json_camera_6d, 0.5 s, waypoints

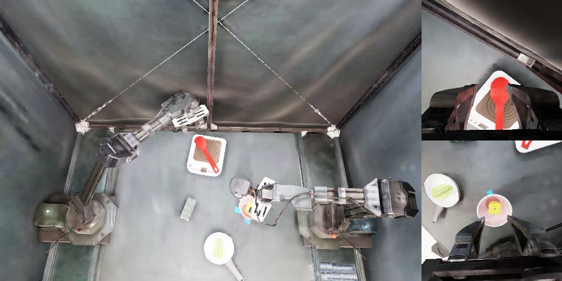R 164 234 1085, -19 34 92, 40 -83 39, 48. L -84 -51 1258, -3 40 91, 88 -42 21, 43. Camera 1233, 2 -42 -90
{"right": {"position": [0.164, 0.234, 1.085], "rotation": [-0.896, -0.444, -0.023, 0.401, -0.829, 0.390], "gripper": 0.048}, "left": {"position": [-0.084, -0.051, 1.258], "rotation": [-0.471, -0.813, 0.343, 0.882, -0.421, 0.214], "gripper": 0.043}}

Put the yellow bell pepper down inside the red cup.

{"right": {"position": [0.158, 0.230, 1.080], "rotation": [-0.892, -0.450, -0.041, 0.399, -0.827, 0.396], "gripper": 0.048}, "left": {"position": [-0.084, -0.050, 1.258], "rotation": [-0.471, -0.812, 0.344, 0.882, -0.421, 0.214], "gripper": 0.044}}
